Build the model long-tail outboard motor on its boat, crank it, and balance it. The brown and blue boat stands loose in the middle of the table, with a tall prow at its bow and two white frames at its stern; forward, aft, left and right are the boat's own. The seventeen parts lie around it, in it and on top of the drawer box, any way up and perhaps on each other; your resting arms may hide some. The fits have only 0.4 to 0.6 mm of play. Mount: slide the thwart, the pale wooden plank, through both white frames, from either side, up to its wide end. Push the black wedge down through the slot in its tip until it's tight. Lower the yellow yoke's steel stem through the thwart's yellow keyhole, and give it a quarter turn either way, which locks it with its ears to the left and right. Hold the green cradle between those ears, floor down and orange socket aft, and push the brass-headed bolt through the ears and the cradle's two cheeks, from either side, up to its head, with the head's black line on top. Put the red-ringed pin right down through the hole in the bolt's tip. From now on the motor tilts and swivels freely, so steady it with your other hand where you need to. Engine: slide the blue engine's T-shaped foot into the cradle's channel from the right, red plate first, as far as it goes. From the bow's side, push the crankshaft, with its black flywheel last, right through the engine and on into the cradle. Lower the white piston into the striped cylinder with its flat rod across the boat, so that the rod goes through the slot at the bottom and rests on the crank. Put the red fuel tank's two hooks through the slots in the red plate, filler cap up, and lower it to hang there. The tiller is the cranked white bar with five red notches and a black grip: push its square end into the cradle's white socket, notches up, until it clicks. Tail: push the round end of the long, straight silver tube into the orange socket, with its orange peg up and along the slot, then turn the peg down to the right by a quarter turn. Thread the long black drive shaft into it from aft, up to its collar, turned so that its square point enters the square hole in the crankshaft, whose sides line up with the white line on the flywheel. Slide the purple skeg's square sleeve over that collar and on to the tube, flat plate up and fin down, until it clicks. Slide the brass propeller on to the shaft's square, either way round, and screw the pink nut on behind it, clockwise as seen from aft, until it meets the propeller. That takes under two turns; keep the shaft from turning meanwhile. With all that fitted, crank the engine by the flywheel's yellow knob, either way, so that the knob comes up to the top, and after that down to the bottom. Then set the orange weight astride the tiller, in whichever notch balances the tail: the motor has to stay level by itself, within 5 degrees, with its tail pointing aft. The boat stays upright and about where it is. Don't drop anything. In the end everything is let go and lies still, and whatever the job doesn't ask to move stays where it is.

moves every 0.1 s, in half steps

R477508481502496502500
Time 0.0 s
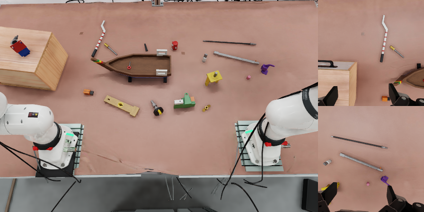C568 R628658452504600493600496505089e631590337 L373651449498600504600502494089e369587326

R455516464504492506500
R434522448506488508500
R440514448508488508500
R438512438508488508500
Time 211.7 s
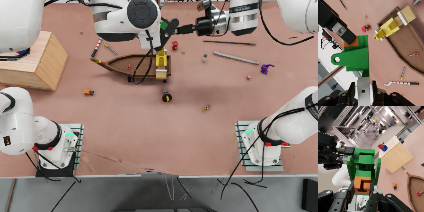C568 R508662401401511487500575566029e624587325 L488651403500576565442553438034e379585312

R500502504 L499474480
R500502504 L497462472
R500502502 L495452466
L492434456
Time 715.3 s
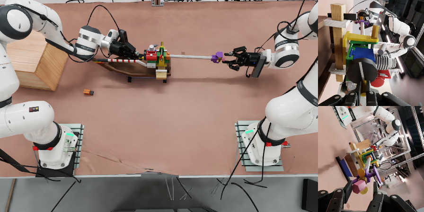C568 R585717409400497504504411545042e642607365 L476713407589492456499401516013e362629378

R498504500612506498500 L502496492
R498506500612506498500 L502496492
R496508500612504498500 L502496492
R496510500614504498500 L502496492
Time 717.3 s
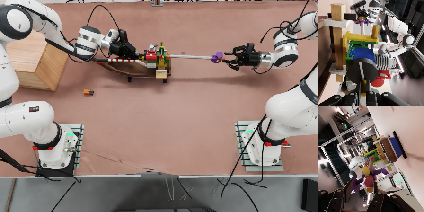C568 R585715409400494503494590456042e648609365 L476713407589492456499401516013e362629378

R500518502614498496500 L502496492
R500516500614498494500 L502496492
R500516500614498494500 L502496492
R500514500614498494500 L502496492
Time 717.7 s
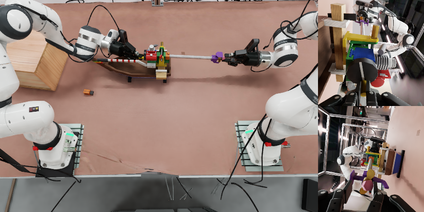C568 R585716409400495503496599516042e649608365 L476713407589492456499401516013e362629378

R500510500614500494500 L502496492
R502508500616500494500 L502496492
R502508498616500492500 L502496492
R502506496616500492500 L502496492
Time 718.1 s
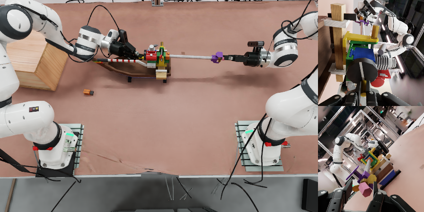C568 R585717410400496503499572570042e650608365 L476713407589492456499401516013e362629378

R500504494580498493500 L502496492
R498504492544496494500 L502496492
R498504492518494495500 L502496492
R498504490508494496500 L502496492
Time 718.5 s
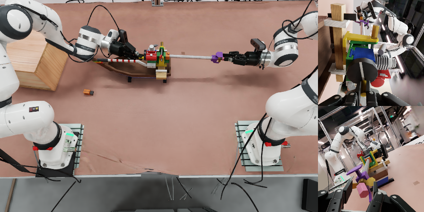C568 R585717410400496504501552586042e650608364 L476713407589492456499401516013e362629378

R498504490504494496500 L502496492
R498504490502494496500 L502496492
R500504494 L502496492
L502496492
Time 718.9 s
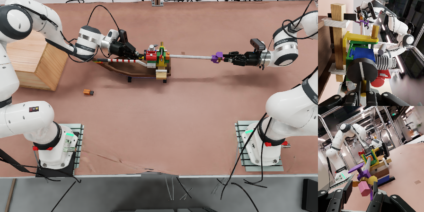C568 R585717409400497501500550586042e651608364 L476713407589492456499401516013e362629378

L502496492
L502496492
L502496492
L502496492
L502496492
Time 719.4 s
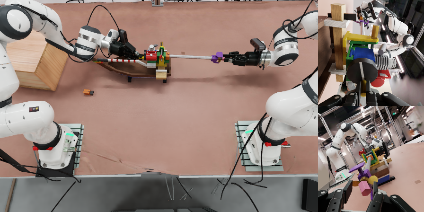C568 R585717409400498501500550587042e651608363 L476713407589492456499401516013e362629378

R498500500490500500511 L502496492
R498500500482500501511 L502496492
R498502500468500501510 L502496492
R498502500456500502500 L502496492
